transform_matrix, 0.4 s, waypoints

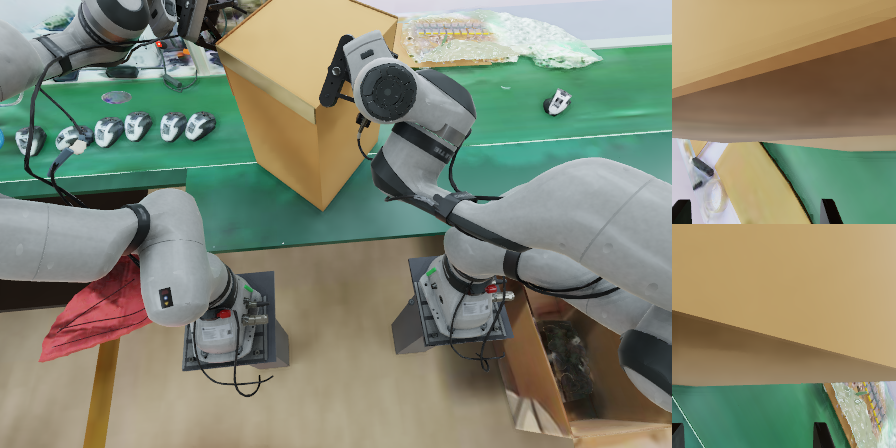R 329 -98 389, 72 -11 -68, 59 -43 69, 72. L 569 199 379, 29 -67 -68, -57 45 -69, 72. Camera -259 38 965, 43 -4 -90, -9 -100 0
right matrix: 0.368 0.585 0.722 0.329 0.896 -0.430 -0.109 -0.098 0.247 0.688 -0.683 0.389; gripper: 0.072
left matrix: -0.772 -0.566 0.289 0.569 -0.584 0.453 -0.674 0.199 0.250 -0.689 -0.680 0.379; gripper: 0.072

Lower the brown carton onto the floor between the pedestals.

right matrix: 0.409 0.563 0.718 0.328 0.876 -0.462 -0.137 -0.099 0.254 0.685 -0.683 0.388; gripper: 0.071
left matrix: -0.790 -0.549 0.273 0.578 -0.562 0.471 -0.680 0.189 0.245 -0.690 -0.681 0.385
